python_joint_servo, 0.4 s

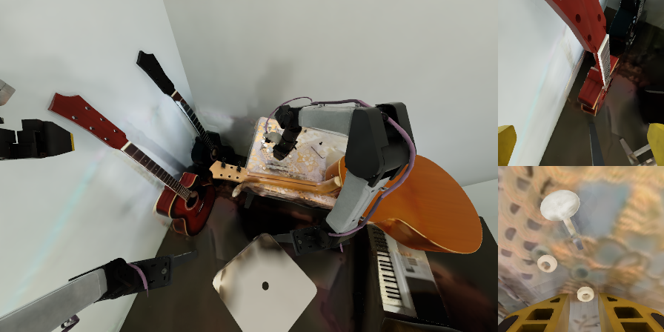R joints 9 118 80 -53 0 -31, 361 -255 15, -3 0 -100, 64 -77 -2, 20. L joints 13 77 97 -83 5 12, 275 361 309, 46 2 -89, 0 -100 -2, 94. Camera 50 -1 567, 44 -15 -88, -17 -98 9
right.servo_j([0.156, 2.057, 1.389, -0.931, -0.002, -0.542])
right.gripper.move(0.020)
left.servo_j([0.234, 1.347, 1.693, -1.450, 0.086, 0.214])
left.gripper.move(0.094)

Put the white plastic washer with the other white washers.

right.servo_j([0.155, 1.875, 1.459, -1.165, -0.002, -0.543])
right.gripper.move(0.050)
